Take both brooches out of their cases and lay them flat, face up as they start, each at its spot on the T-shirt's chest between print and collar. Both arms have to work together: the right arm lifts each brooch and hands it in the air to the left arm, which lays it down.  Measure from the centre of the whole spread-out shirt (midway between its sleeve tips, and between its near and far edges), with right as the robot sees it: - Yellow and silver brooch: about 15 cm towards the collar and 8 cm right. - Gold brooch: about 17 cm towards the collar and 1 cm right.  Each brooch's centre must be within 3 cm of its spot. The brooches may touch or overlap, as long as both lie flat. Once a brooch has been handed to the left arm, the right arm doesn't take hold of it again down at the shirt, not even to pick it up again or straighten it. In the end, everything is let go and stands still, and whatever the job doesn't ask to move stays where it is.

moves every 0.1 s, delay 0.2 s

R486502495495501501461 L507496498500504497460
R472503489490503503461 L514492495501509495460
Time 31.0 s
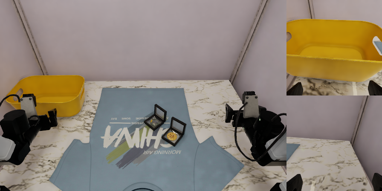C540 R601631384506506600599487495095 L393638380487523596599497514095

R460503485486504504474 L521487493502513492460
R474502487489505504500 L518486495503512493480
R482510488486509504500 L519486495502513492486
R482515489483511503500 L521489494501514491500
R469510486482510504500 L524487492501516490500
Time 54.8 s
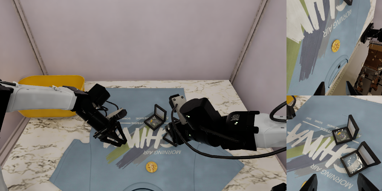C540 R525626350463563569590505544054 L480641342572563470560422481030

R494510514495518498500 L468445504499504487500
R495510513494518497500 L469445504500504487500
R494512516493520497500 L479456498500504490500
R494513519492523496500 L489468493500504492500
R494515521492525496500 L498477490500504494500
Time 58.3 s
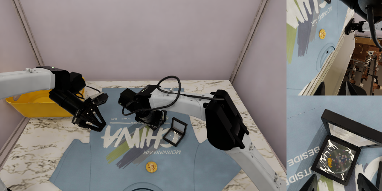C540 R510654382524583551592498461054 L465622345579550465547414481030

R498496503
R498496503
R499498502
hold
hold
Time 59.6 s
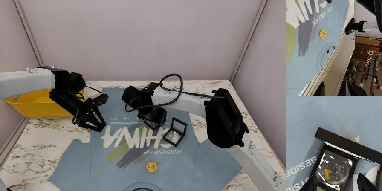C540 R513654386525582551591498459054 L465623345579551465547414481030

R497515498
R497516498
R497515498
R496513499
R497511498
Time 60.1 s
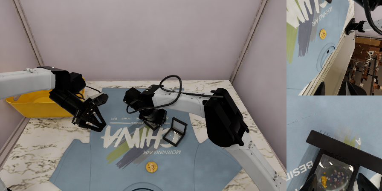C540 R514657387525582551591497459054 L465623345579551465547414481030

R497510498
R498510497
R497509498
R498510498
R497509498
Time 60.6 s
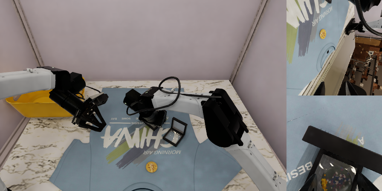C540 R514659387525582551591498459054 L465623345579551465547414481030

R498509497
R498508497
R498507497
R498506497
R498506497
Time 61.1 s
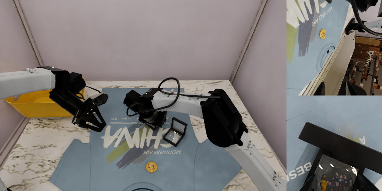C540 R514661387525582551591498459054 L465623345579551465547414481030

R498505497
R498504497
R498503497
R499503497
R499503497
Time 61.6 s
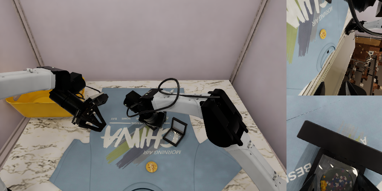C540 R514661388525582552591498460054 L465623345579551465547414481030

R499503497
R500502497499499500482
R500502497499499500482
R501502497498499500487
R503502496497500499495
R503502495497500499495
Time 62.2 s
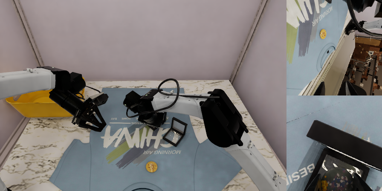C540 R513661388523581554592500460042 L465623345579551465547414481030

R503502494497500499495
R503502494497500499505
R503502495497500499500
R503502495497500499500
R503502495497500499500
R503502495497500499500
R503502495497500499500
R503502495497500499500
R503502495497500499500
R501491491497498499500 L507500500500500500506
R500480488498497499500 L514499500500500500506
R497470481500490500500 L520499500
R492461475503484502500 L524498500
R488454472506478504500 L524499502
R480448477510476508500 L524499503
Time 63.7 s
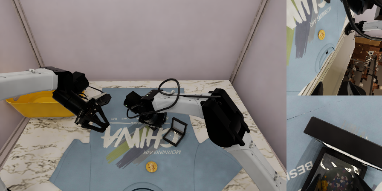C540 R514661386524582553593497464042 L469623344578551464547414481035

R477447485514475512500 L524500504
R478450488515475513500 L524500504
R482456488515474513500 L524500504
R482459488515473513500 L524499504
R482460487515473514500 L524499504
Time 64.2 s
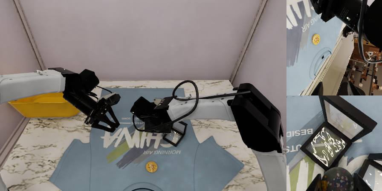C540 R516654373508580560600496492042 L478622344578551464547414482035

R480458488515473515500 L524499504
R479456487515473516500 L524500504
R479456487515472516500 L524500504
R480457485515472515500 L524499504
R480457484515472515500 L524499504
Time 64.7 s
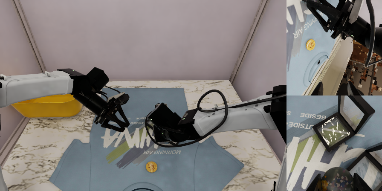C540 R519651364485575564597501522042 L486622344578551464548414482035

R480457483515472515500 L525498505
R481457482515471515500 L525499505
R482457482515471515500 L525499504
R483457482515471515500 L524499504
R484457482515472515500 L524500503
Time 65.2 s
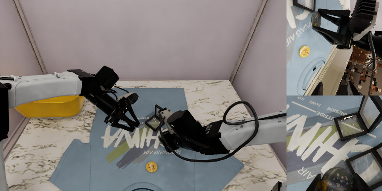C540 R520648354459568561585504552042 L494622345578551464548414482035

R486457483515472515500 L524501502
R487457482514472515500 L523504500
R488457481514472515500 L522506499
R489457479514471515500 L522508498502498499500
R489458477514471514500 L522509498503498498500
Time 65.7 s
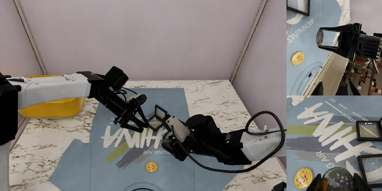C540 R521644345437560550564503577042 L502623344578551463549414483035

R488462484512478513500 L524511496503498498500
R487466491510485512500 L524515495
R487470497507491510500 L521519494
R489472501506495509500 L514519496
R491472503506497509500 L511518497
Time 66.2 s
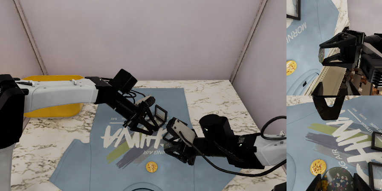C540 R521640338423553536543501590042 L511624342579550465547414481035

R491472504505497509500 L509516498
R492474504505498509500 L509515497
R493479504504499507500 L507515496
R494485503503499504500 L506515496
R496491503 L506514496
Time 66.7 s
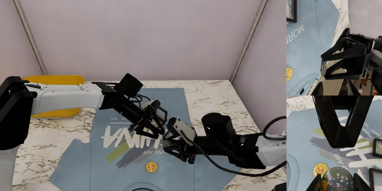C540 R520636338419547535540500592042 L516627341579550465547414482035

R498494502 L506515496
R499498501 L506516495
L504515496
R501502501 L502513498
R501502501 L500512499
